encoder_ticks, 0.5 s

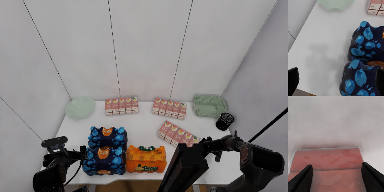R joints -20 95 -35 47 37 66, 265 -297 49, 24 38 -89, -83 56 2, 60. L joints 25 25 -41 -6 65 8, 147 347 270, 65 21 -73, 29 -96 -2, 100. Camera -115 51 891, 70 -2 -72, 0 -100 3
1822,3130,1655,2577,2470,2799,60,2336,2336,1587,1974,2787,2144,100

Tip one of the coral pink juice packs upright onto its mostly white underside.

1987,3155,1617,2656,2401,2908,60,2336,2336,1587,1974,2787,2144,100
